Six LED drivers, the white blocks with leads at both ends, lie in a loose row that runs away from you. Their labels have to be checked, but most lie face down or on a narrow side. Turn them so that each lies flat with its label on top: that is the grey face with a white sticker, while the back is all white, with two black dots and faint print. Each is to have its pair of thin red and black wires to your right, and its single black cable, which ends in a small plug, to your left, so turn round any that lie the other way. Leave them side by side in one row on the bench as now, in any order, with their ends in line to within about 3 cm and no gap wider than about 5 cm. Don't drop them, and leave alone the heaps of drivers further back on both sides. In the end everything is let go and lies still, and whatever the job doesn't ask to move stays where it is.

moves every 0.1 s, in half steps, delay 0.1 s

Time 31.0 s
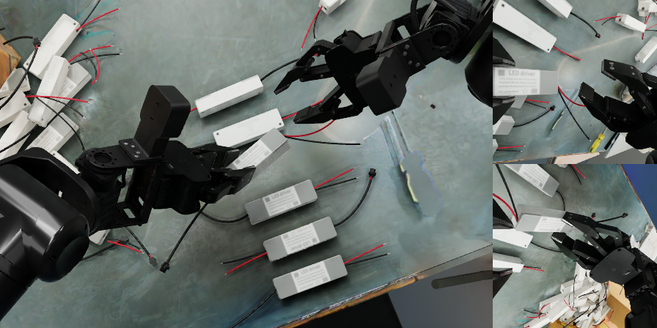C579 R514712313424560476445460573043e618667270 L501721293575561525556460428030e417659212

R475544506477518481500 L519520507524524517490
R476554496479516482500 L517530506520522516490
R482550491482514485500 L513530507517516512490e514514509
R486540491485510488500 L509524505514512509490e511514504
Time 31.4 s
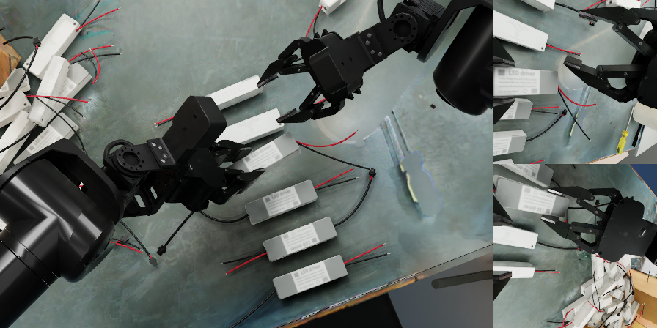C579 R509720314429566476452478585047e613670272 L504726294571566524548479415030e419659215

R491534490487510489500 L508518503513512507490
R493530491489508490500 L508516503512510508490
R495526490490506492500e485514495 L506516502508508507490
R496524492489506494500e486514493 L505508504509508505490
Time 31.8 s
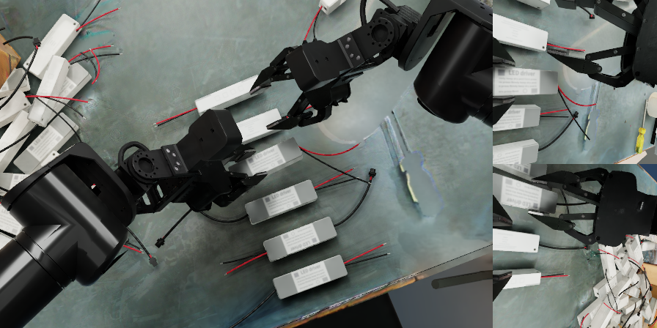C579 R507726313431569476457489590047e610672272 L505731295569569524542490410030e421661216

R498524493492506493500 L502508505509508505490
R500518494494504494500 L503506503505506504490
R498516493494504494500 L503506503507506505490
R499520491492506493500 L502506505511508506490
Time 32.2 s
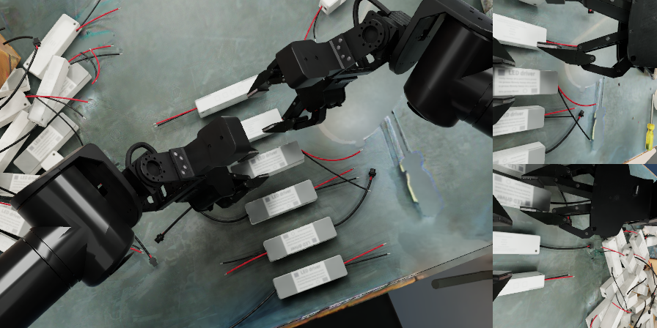C579 R506728313433570475461495592047e607673271 L505733295567570524538495408030e422661217

R497516490491504495500 L503504503507506505490
R498512493
R501510496 L501498504
R503508497 L501498503
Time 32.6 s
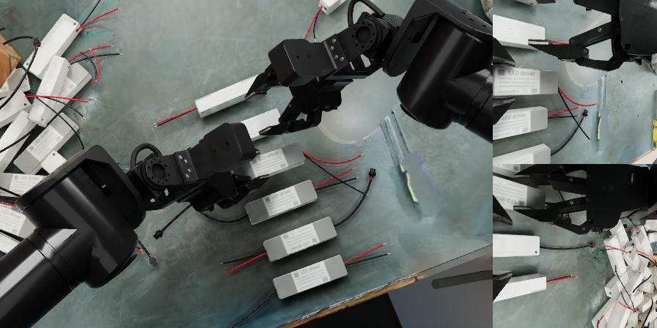C579 R505730312434570475464499593047e606674271 L506734295566571525535499406030e422661217

R504508495 L501498503
R504508495 L501498503
R504508495
R503508497
R501504498
hold
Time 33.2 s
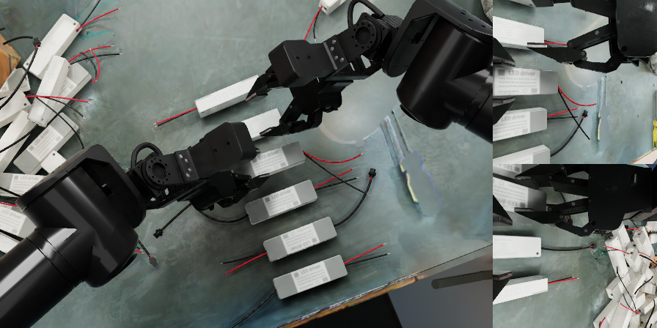C579 R505730312434571474463500593047e606674271 L506734295566571525535500406030e422661218

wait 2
L498510499
L498522499
L499534497
L499540496
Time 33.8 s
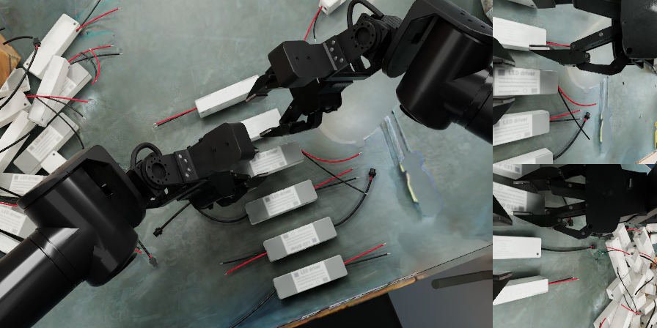C579 R505731312434571474463500593047e606674271 L505736296566571525535501406030e423662218

L499532497
L499522496
R501514498 L501510498500500500514
R501526498 L499508496500500500508
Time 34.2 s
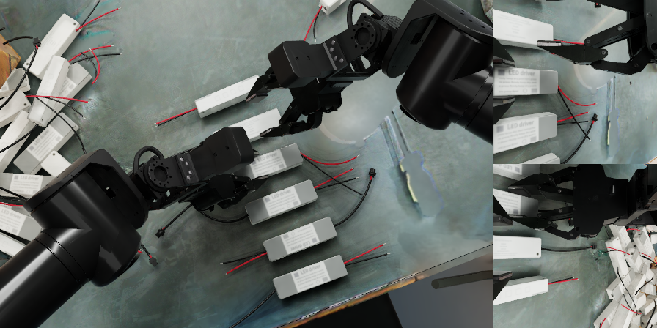C579 R505731312434571474463500593047e606674271 L505741296567570525535501406031e424664218

R503540497 L498506495497500501506
R503544499 L499498497
R501540498 L497484497502500501500
R501532498 L496472494507502498500
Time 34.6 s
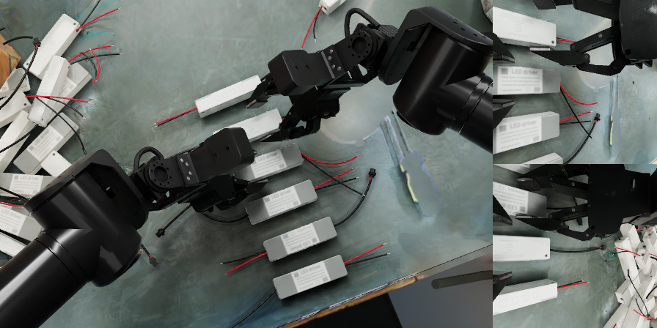C579 R506738312434571474463500593047e604676270 L505741295566571525535500406038e424664217

R500522500 L480464484515506499500
R501514503 L470458477523508500500
R499506502500500500460 L462460469524508498500
R499502502500500500460 L460462464524510498500
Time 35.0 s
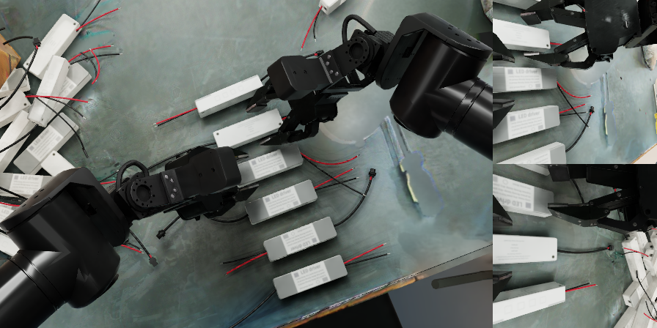C579 R506742311434571474463500593041e602677270 L501733292568567531530513405038e418661211

R499500502502500501465 L455464471525510501516
R500500500502500501471 L457462478523510500516e473488444
R500488500500500500470 L467462490524508498511e482494455
R502478501500500500470 L477460500527508497500
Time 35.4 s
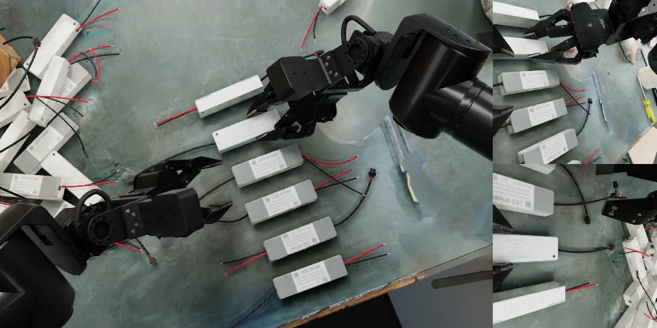C579 R505742311434571474463500593031e602677270 L492725288571560537522530407051e411657200

R499458502489504500490 L486460504526510499500
R499442504480508501490 L485462507525508501500
R496434505473512503490 L487460508526508499500
R497436503467514503490 L486460510526508499500
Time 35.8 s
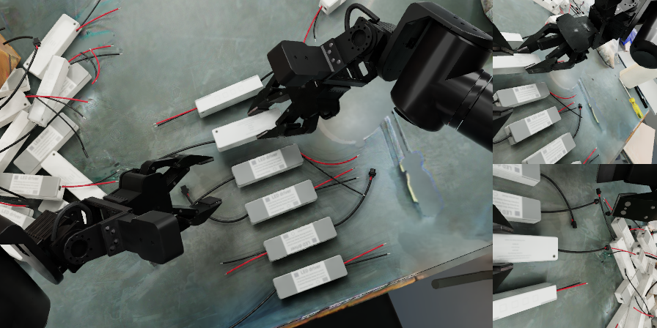C579 R506734310434568468466511594031e603675271 L490717288575551542516548414053e409655196

R496436501465516502490 L486460510526508499500
R492434499467516503490 L486458510526508499500
R491434497467514503490 L486466510526508499500
R492434497465514502490 L486472510526508499500
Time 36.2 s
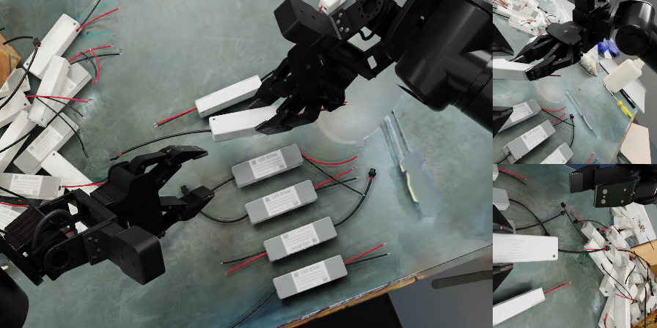C579 R505723309429558459477536591031e603674273 L489708289579542545510563423053e408654195

R492434497465514502490 L486486510525508501500
R492434497467514503490 L488494510526508499500
R492444497467516503490e485506499 L488498510526508499500
R492452497467516503490e482510496 L488502510524508498500
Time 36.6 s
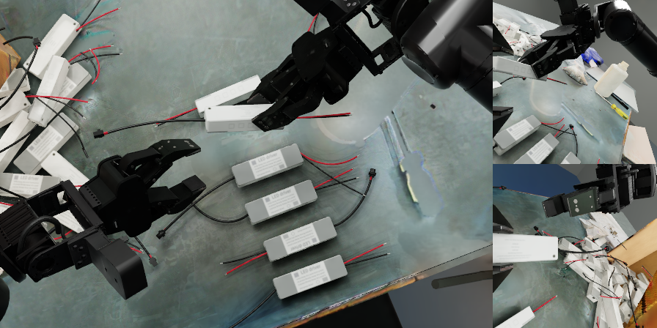C579 R504711307425546453486558580031e601673274 L486705291582532547506577437053e409655197

R494470494464514504490 L486500514524508498500e517524517
R495486496463516502490 L485502518526508499500e519526519
R496496494464516500490 L484498522526506499500
R496496494463516502490 L482500521524506498500
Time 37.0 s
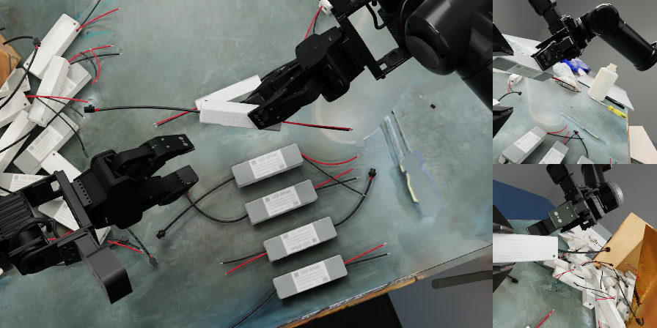C579 R503706306419533451493577563031e598675273 L485705293586523546502588453053e413659201

R495496496463516502490 L482498521526508499500
R495498496463516502490 L483496524526508499500
R496496494465516502490 L491494526526508499500
R496496494463516502490 L499496527526508499500
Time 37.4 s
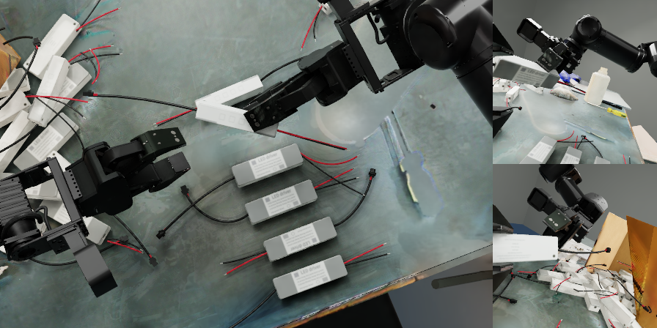C579 R502705304414520453498591541031e594678271 L482705296589514543500595470053e417662209

R497496497463516504490e491510490 L517494529526508499500
R496496499467514503490e496508492 L528494529522506497500
R504502501478510501490 L522494521516504497500
R500496500484508503490 L517496517513504500500
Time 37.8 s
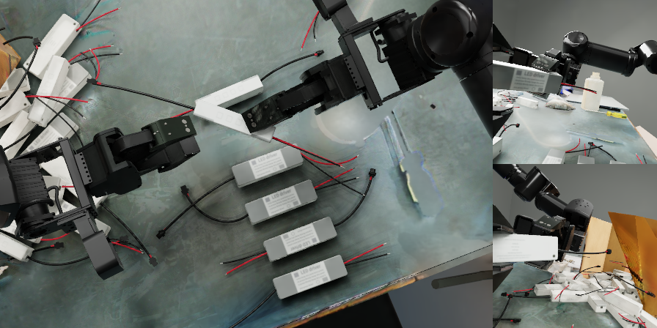C579 R501705303409508459501598519031e591681268 L486705301592506538499599487053e423663217

R500498500485508501490 L518496515513502500500
R499498502485506501490e506500500 L519494513511502498500
R499496502487506502490e513494505 L516496508509504499500
R504504501490504499490 L514498509507502498500
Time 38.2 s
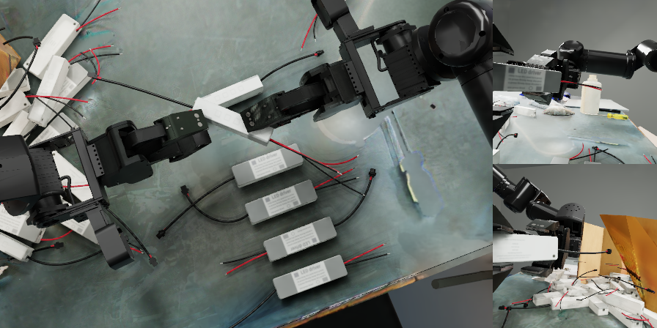C579 R501704302408503462500600508031e590682267 L490705303593503536499600495053e425664220

R502500501493504502490 L508498507
R502500501493504502490 L509502503504502499500
R499498502491504501490e511494504 L511502504506502500500
R499498502494502500490e516490508 L511500506
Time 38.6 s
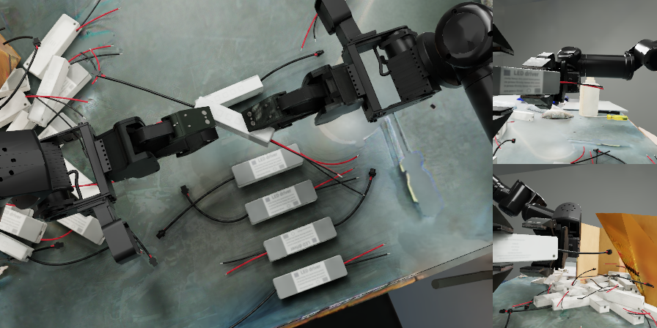C579 R501704302407500464500600502031e591682267 L492705304594501535500600499053e427664222

R504506501 L505498504502500501460
L502498501500500500460
L500500500500500500460
Re511494504 L500500500501500498470
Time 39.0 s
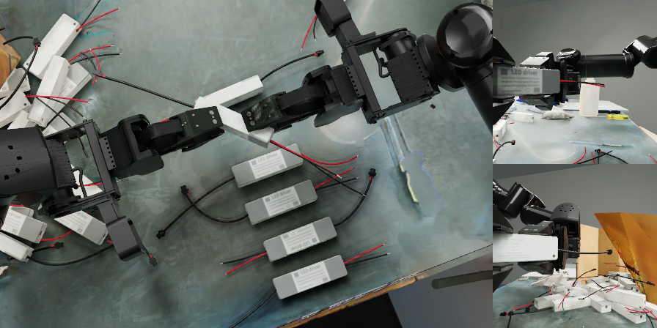C579 R501705302407500464500600500031e593681268 L493705305594501535499600500030e428664222

Re511494504 L500498500501500498470
L500500500500500500470
hold
hold
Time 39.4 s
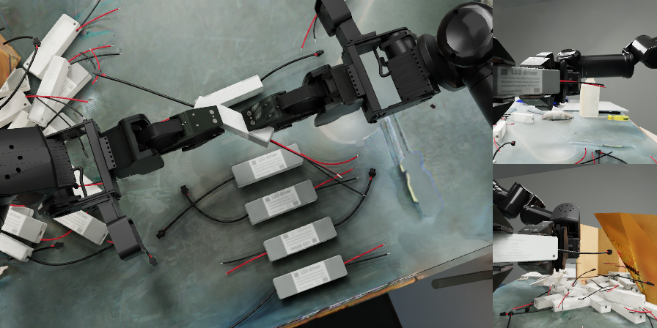C579 R501705302407500464500600500031e594681268 L493704305594500535500600500030e428664222

R502500501500502500518
R502500501500502500518
R511500504502500501515
R518500504503496499505e527476518 L499498502498498499490
R536502517515490495500e538456537 L501498503485494501490
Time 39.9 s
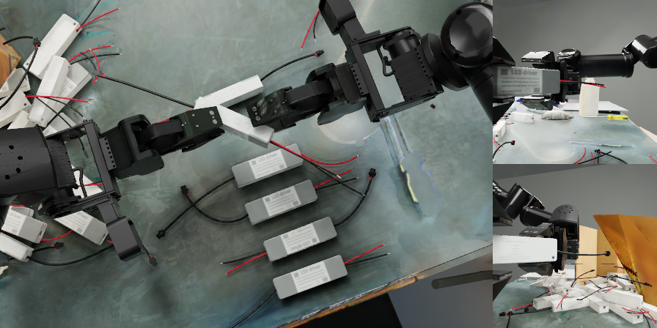C579 R502704303406500465499600500046e596679269 L493705305594501535499600500030e428664222

R555508524526484492500 L504498501475490499490
R552504533532482492500 L504500501472488501490
R542502536532480492500 L504502501470488500490
R519502536534480493500 L506500502468488499490
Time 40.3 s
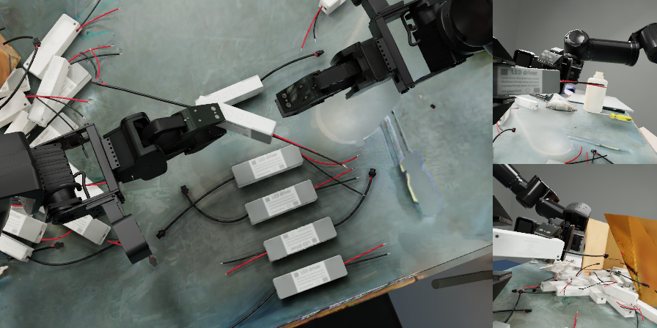C579 R512705309411510456502598518047e601670277 L494705305591508541499598482031e425665218

R501504539535482491500 L508500503468488499490
R493502531532482492491 L509502499468490501490
R492500529532480492491 L510504497468490501490
R492502523532480492494 L509502499470488500490
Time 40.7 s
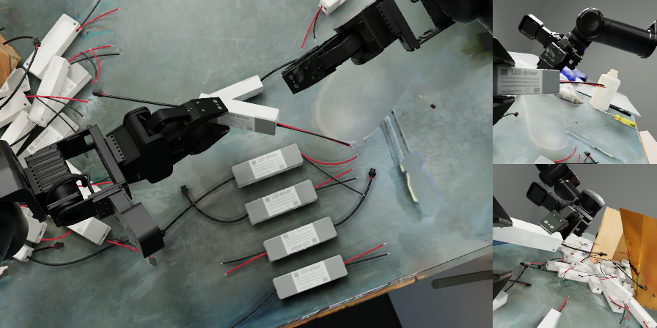C579 R514705317418526449502591542043e598662283 L494705307587519546502591459031e422665213

R493502519532482492500 L511502498468488499490
R497502516532482494500 L511502498468490501490
R497500516532480494500 L511500498468490501490
R497506516532480492500 L511504500468490501490e495504485
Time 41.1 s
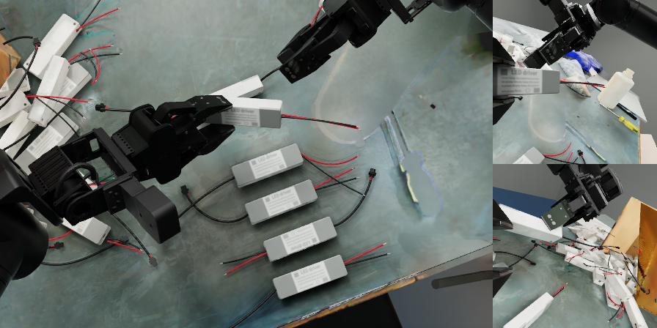C579 R513706322427542446499578563040e595657287 L495706307582531548506579439031e419664209

R497510516534480495500 L511508500470490500490e500506489
R495522513532480494500 L510518501469488497490
R497532514532482494500 L511530500468488499490
R491536514532482494500 L511538500468488501490
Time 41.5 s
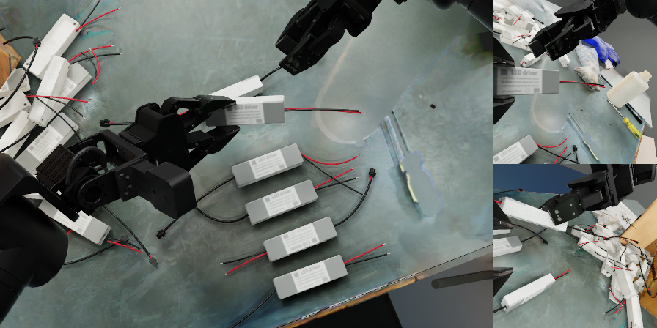C579 R513709326436558449492561579040e594654288 L496709308577543547512563423031e419665208

R489538513532482494500 L514540496468490501490
R481538506532482494500 L513540498468490499490
R476538502530482494500 L513538500468490499490
R466538494530480494500 L512538502468490501490
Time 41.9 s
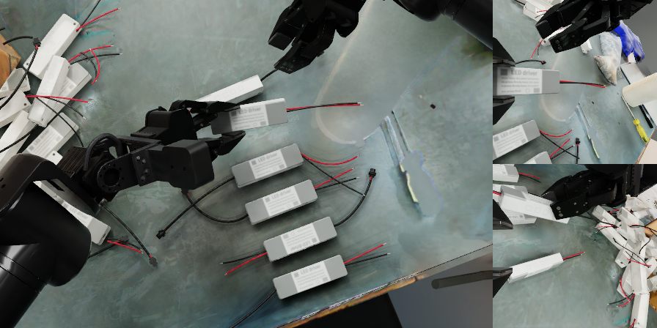C579 R511716329446572457484541590040e592654289 L498718308573554542519543412031e421666210

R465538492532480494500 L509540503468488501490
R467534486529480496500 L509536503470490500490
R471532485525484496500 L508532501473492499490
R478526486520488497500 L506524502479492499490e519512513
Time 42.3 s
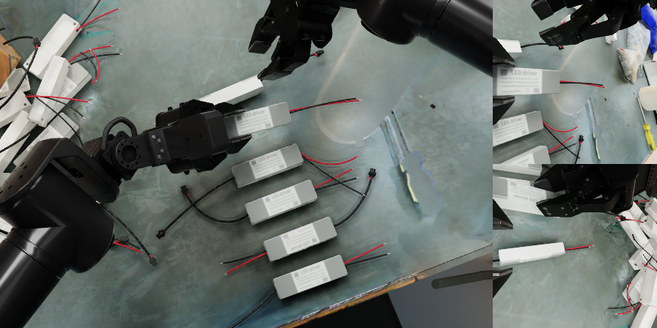C579 R505723329454583468473521594040e590655288 L500726309570563535526523406031e424667214

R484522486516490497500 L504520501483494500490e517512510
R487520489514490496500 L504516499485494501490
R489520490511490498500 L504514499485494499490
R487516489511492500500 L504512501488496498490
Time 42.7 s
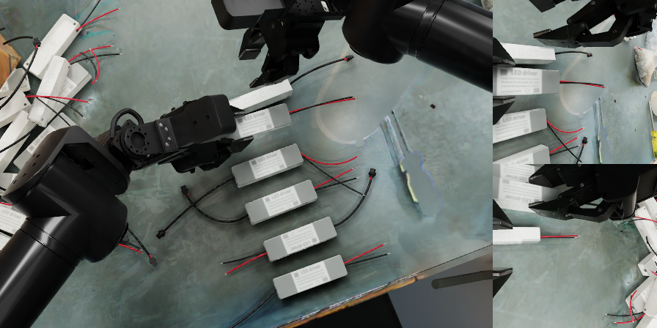C579 R503727328458588475466510594040e589656288 L500731309567568530531512406031e428669217

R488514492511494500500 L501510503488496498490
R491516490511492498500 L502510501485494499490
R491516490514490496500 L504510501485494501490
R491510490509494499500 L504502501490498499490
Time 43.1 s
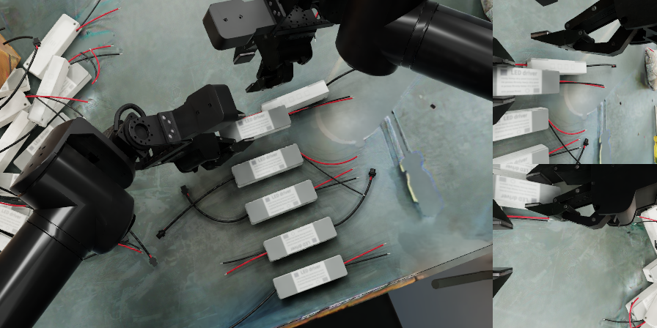C579 R501729327461590481461502592040e589657288 L500734309566570526534503406031e429669219

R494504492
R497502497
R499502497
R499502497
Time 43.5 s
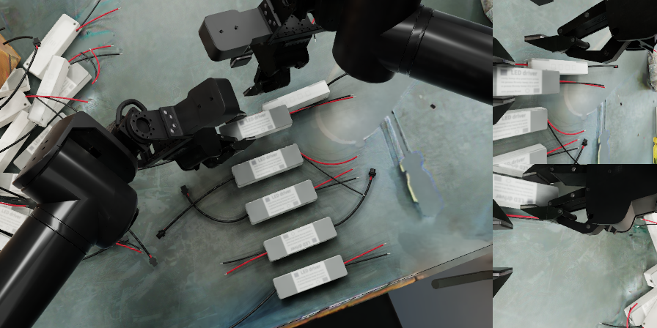C579 R500730326462591483459500591040e589657288 L501734309566571525535500406031e430669220

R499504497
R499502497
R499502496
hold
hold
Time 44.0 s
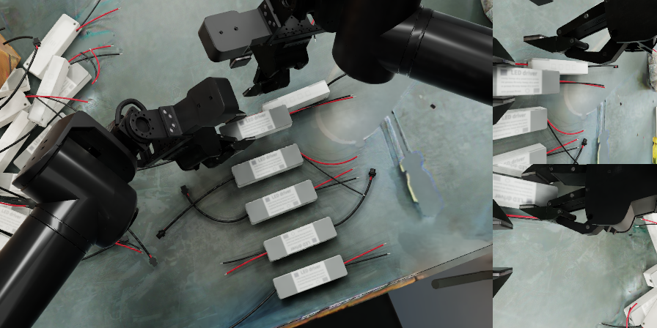C579 R500730326461591483460500591040e589657288 L501734309566571524535500406031e430669220

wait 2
R509500499 L502500494
R517500500 L502498488
R539500499 L506498472
R554500496500502500500 L509498463
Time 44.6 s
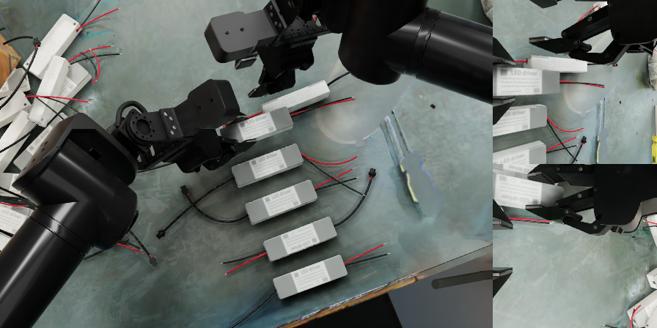C579 R503730326461591483460500591040e592657287 L501734307566571525535500406031e430669219

R565500498 L510498467
R560498498 L505498480
R549498499 L502500488
R526498499 L501502492
